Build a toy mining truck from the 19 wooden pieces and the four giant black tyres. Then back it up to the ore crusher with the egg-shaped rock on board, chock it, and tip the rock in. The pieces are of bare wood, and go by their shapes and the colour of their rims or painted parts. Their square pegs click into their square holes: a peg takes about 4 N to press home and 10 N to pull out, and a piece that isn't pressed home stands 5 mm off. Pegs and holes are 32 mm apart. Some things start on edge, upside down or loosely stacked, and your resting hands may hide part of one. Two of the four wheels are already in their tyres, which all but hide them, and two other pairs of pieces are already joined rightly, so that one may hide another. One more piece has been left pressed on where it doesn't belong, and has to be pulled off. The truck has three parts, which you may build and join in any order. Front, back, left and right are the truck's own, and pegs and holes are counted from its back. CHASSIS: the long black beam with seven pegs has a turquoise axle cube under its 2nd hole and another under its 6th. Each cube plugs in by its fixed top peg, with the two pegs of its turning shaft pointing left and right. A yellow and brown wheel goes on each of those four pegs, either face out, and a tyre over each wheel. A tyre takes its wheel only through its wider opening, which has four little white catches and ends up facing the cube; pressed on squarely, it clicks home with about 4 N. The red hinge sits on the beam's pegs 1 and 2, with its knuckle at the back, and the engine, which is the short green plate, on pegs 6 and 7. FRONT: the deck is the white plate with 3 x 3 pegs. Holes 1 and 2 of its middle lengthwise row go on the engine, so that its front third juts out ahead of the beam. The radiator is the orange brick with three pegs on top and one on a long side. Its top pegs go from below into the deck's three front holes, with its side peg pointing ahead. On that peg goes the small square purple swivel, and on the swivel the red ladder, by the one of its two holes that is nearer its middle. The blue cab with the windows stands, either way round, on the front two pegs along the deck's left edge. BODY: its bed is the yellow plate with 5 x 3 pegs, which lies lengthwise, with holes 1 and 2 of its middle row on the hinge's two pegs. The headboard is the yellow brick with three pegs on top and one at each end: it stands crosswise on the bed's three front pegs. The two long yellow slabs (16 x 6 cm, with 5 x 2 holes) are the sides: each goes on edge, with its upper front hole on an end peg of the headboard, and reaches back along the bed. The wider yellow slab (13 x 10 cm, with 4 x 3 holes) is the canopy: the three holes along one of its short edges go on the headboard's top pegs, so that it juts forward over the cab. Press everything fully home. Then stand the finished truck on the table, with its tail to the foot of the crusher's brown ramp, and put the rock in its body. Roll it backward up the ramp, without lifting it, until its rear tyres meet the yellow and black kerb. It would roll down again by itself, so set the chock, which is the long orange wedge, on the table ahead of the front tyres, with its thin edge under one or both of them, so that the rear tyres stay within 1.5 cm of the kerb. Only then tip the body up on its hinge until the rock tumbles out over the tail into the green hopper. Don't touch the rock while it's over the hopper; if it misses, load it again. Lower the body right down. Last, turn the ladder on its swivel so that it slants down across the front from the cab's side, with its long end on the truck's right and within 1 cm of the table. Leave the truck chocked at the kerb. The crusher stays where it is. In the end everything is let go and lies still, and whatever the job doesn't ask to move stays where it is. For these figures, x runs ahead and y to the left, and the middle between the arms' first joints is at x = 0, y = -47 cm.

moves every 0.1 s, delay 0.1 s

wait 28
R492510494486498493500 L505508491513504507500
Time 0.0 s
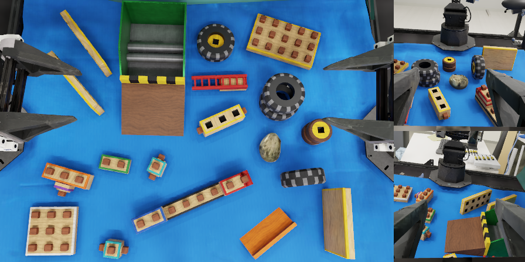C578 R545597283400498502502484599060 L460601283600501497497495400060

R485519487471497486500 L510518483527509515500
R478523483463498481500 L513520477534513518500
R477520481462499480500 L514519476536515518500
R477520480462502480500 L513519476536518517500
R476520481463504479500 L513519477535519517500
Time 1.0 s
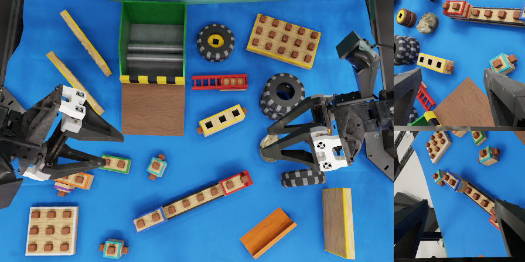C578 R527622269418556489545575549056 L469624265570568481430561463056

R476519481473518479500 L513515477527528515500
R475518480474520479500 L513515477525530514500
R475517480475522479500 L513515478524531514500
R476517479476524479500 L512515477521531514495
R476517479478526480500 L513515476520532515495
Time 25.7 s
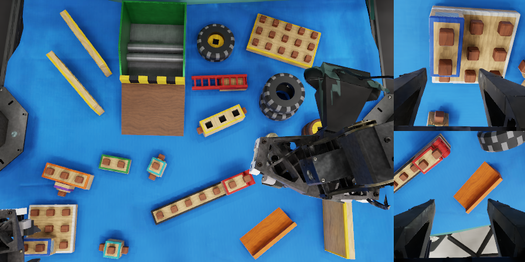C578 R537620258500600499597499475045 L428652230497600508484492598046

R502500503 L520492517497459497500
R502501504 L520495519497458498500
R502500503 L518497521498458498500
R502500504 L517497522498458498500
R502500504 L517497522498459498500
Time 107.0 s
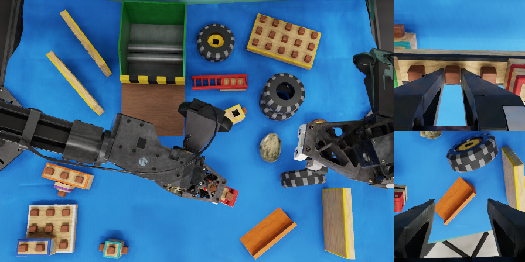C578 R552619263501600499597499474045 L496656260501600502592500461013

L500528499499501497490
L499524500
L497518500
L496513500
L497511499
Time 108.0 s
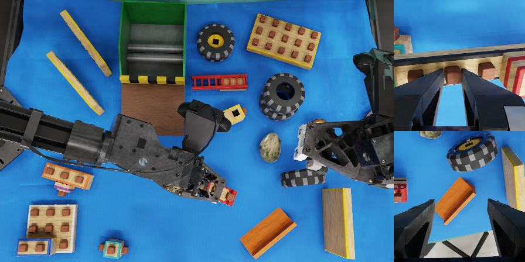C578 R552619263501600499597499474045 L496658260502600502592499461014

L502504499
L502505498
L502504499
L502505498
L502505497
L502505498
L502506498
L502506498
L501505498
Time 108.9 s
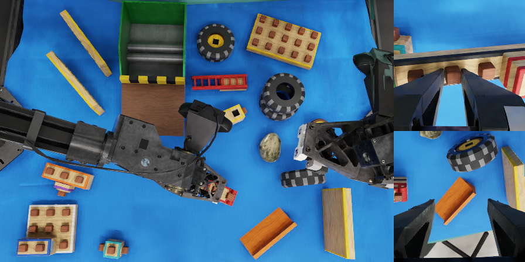C578 R552619263501600499597499474045 L496658260501600503592500461014

L502502497
L501503499
L501503498
L501502498
L501503498
L501503498
L501504498
L502502498
L500503497
L501503498
L501503498
L502503499
L501503498
L500504498
L501502497
L501502499
L500502498
L501493499
L501484498
L500478499
L502472498
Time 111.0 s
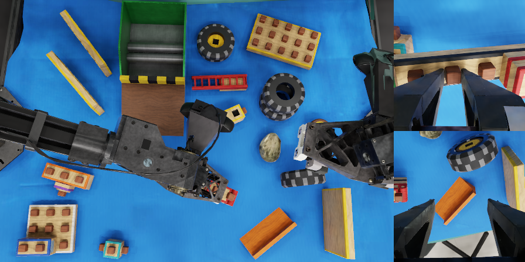C578 R552619263501600499597499474045 L496656260499600503592502462014

L501480498
L501491498
L501499498
L501500497
L499505497
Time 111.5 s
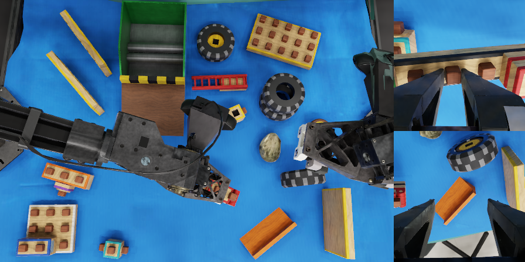C578 R552619263501600499597499474045 L497653260500600503592501462014

L499505499
L497504499
L496504499
L497503499
L496504499
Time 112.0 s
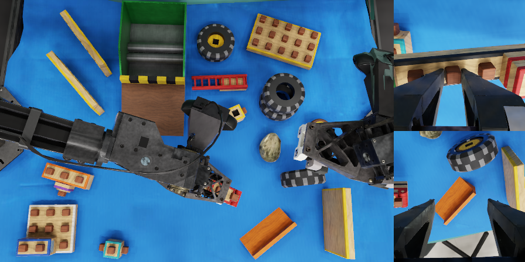C578 R552619263501600499597499474045 L497654259502600502592499461014

L496504500
L497503500
L496503499
L497503499
L497504500
L497503499
L496504499
L497502499
L496503499
L497502500
L497503500
L497502499
L496503499
L497503499
L497502499
L498503499
L497503500
L498502499
L497502499
L497502499
L497502499
L497502499
L497503499
L497502500
L497502499
L498502499
L497502499
L497502499
L497502500
L496503500497500494490
L495504499495501487490
L496500499493501482490
L496499501492500481490
L497499502494500487490
L498499502497499494490
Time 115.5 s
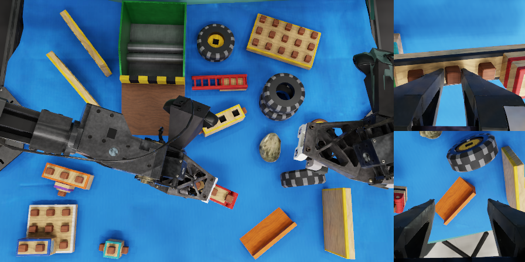C578 R552619263501600499597499474045 L495655259523597494589477462014

L499498502
L498498501
L499498501
L498499501
L499499501
L499499501
L498499500
L498498501
L497499501
L498499501
L499498501
L500497501
L501497501
L501497502
L501498501
L500502501501499500490
L499505500500499501490
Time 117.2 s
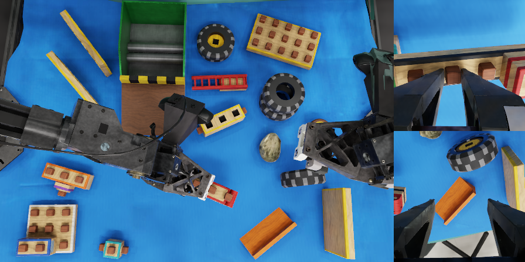C578 R552619263501600499597499474045 L495655259523597494589476462014

L499507501
L498509500500499502490
L498513501501500503490
L497514501501500504490
L497512501500499503490
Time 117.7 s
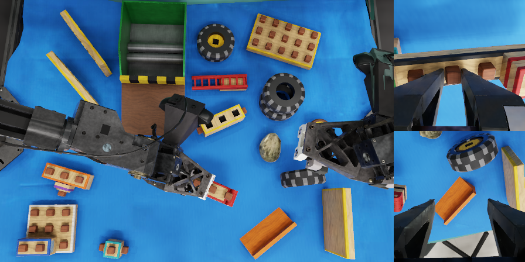C578 R552619263501600499597499474045 L495658260522597494590478462014

L499507500
L499507500
L499507500
L499506500
L499507501
L498507500
L498506501
L498504500
L499503500
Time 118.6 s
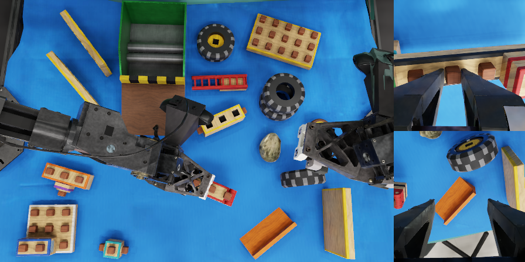C578 R552619263501600499597499474045 L495659260521598494590478462014

L498505500
L498503500
L498503500
L498503501
L498503500
L499502500
L498503500
L499502500
L498504500
L498502500
L498503500
L498502499
L498503499
L498503500
L497504500
L499503500
L498502500
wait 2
L498508500500500499490
L497515500499500496490
L497514500499500497490
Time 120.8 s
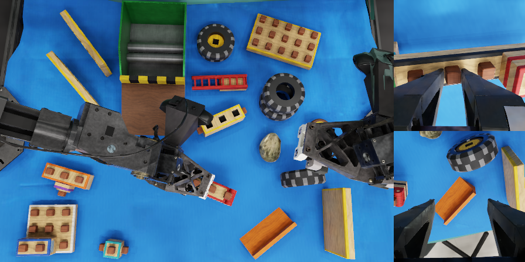C578 R552619263501600499597499474045 L495660260524597493590475463015

L495512500
L494509502
L493509502
L493501502501501505490
L495492501502501507490
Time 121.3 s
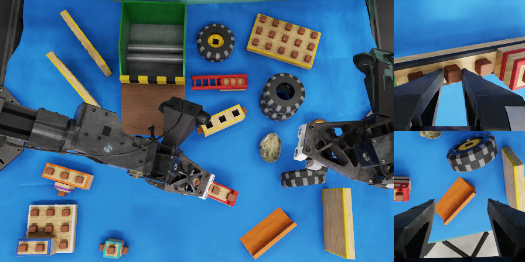C578 R552619263501600499597499474045 L496660259526596493589473464015

L496493501502501506490
L503492499
L505493499
L507492498
L506493498
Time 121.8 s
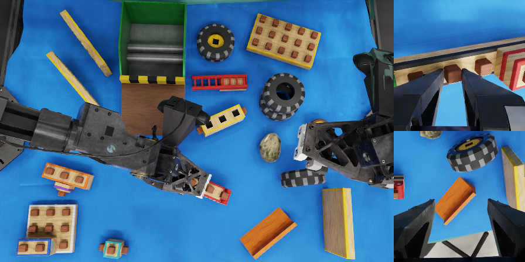C578 R552619263501600499597499474045 L493661260519598494591480463015

L506494499
L506493499
L505494499
L506493499
L506493499
L506494499
L505494499
L506493499
L506494499
L506493499
L506492498
L505494499
L505495499
L504495499
L504495499
L503496499
L502497499
L502497499
L503497499
L502496498
L502497499
L502497500
L503496499
L502497499
L502497500
L503496499
L502497499
L502497499
L502483500
L501468498
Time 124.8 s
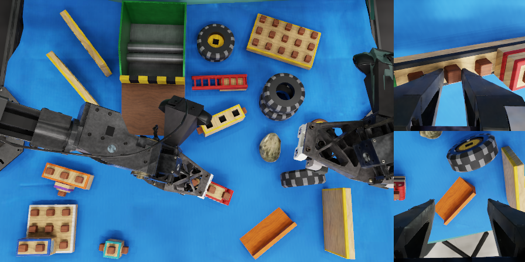C578 R552619263501600499597499474046 L494659260519598495591480463015

L491466492499513499490
L483468485497527498490
L472479477495537498490
L463488475495541499490
L460491473494542498490
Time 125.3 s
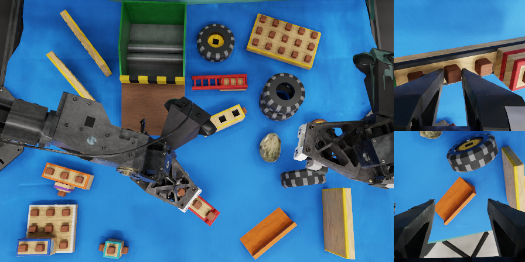C578 R552619263501600499597499474046 L486651255515598484568478430015

L458492472493542497490
L458492473491542496490
L459493473490542494490
L461497475490539493490
L463500476490536493490
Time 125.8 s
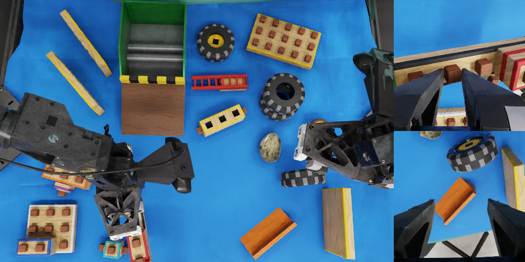C578 R552619263501600499597499474046 L467649244503593464503464407015

L475512484493522496490
L487521491496508498490
L494517496
L495510497
L495505497
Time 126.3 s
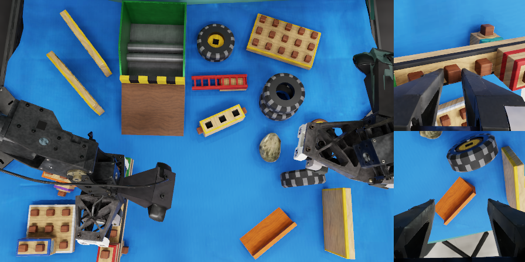C578 R552619263501600499597499474046 L463653242502591460490460409015

L496503496
L496504497
L496502497
L496503497
L496503498
L496503497
L496503497
L496503496
L496503497
L496503497
L497503498
L496503497
L497502497
L496503497
L496503497
L496502496499502501490
L496501496498503501490
L496501496498503501490
L497501496
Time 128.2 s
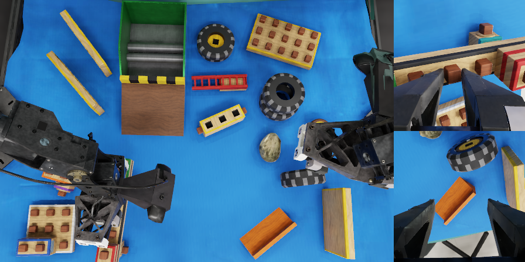C578 R552619263501600499597499474046 L463653241501591458489459410015

L498501496
L498501497
L498501498
L498501497
L499501497
L498502498
L498501497
L498502497
L499500497
L498501497
L498500497
L498501497
L499501498
L499501497
L499501497
L499501497
L498501497
L497502497499502501490
L497503497498502502490
L498503497
L499501497
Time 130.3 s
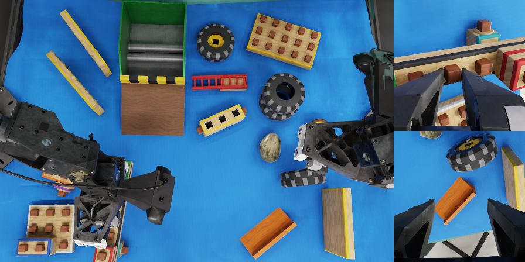C578 R552619263501600499597499474046 L462654240498591458488458410015

L499501498
L499501498
L500501498
hold
hold
L501499498
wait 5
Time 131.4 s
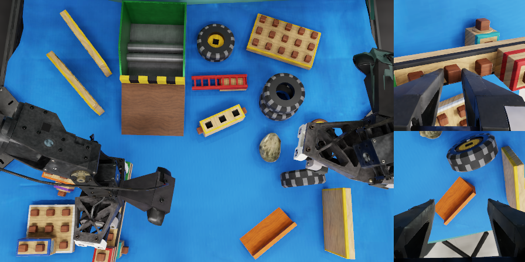C578 R552619263501600499597499474046 L462654240498590457488457410015

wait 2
L502501502501500499490
L503502504502499499490
L502504503
L502502502
L500502501
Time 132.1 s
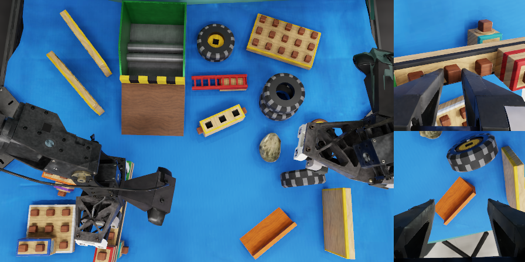C578 R552619263501600499597499474046 L462655240498591458487458410015

hold
hold
hold
hold
hold
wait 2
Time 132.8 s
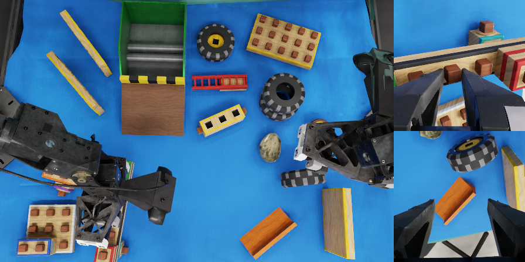C578 R552619263501600499597499474046 L462655241499591458488458410015

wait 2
L500499499
L498503499500499502490
L497507499500500503490
L497509500501500503490
L497510500501500503490
L499506500
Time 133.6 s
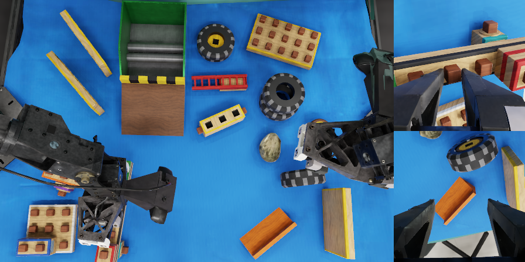C578 R552619263501600499597499474046 L462657241497591459490459409015

L498504500
L499503499
L499503500
L498513501503501499490
L497523501507501497490
L496521501506501498490
L495518503505501500490
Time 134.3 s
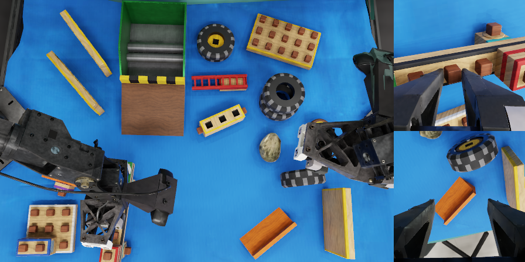C578 R552619263501600499597499474046 L463658240501592461489461408015

L500500500500500500490
L500500500
L498503501
L499502500
L499502500500500500514
L499502500500500501510
L499502500501501500507
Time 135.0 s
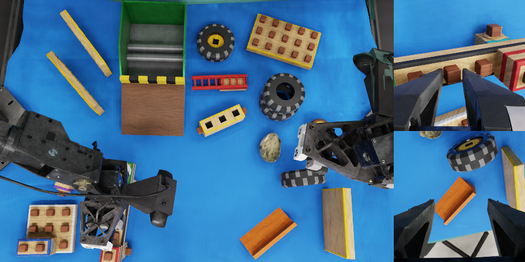C578 R552619263501600499597499474046 L463658239501592460490461409023

L499504502
L499504503
L499504503
L499488505
L499472509
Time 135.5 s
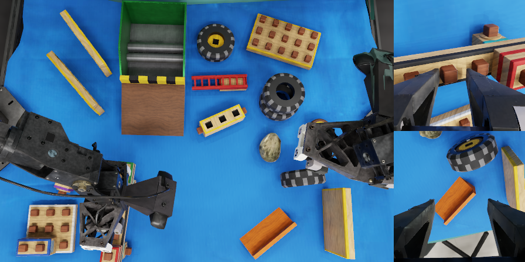C578 R552619263501600499597499474046 L463657240500592462490462408023

L505461514501499501500
L512457517502497500500
L520471524504494501506
L526485528506492501506
L529494530507491502500
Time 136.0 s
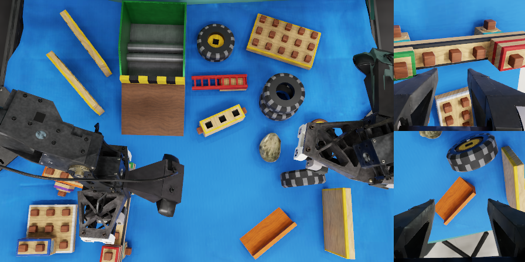C578 R552619263501600499597499474046 L469645247501594466496466406028

L530499532508491502505
L529501532508491503505
L529500531507491502500
L529501531507491502505
L530500532507490502500
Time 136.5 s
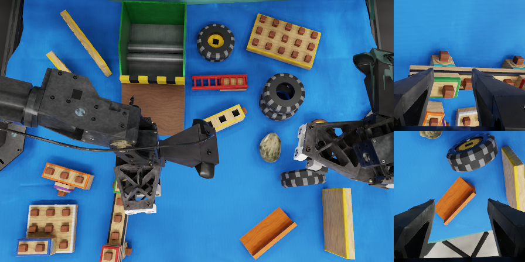C578 R552619263501600499597499474046 L481645260501597476511476403035

L529500532508491502500
L529499532508491502505
L529499533508491501500
L529499532507491501500
L528500531507490501505
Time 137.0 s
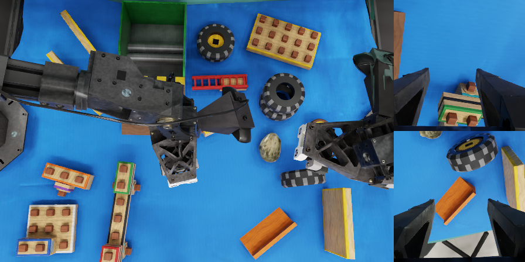C578 R552619263501600499597499474046 L494645273501599487526487404042

L529498532507490500500
L529498532508491500500
L523506528507492500500
L518512522505494500500
L514513516504495499500
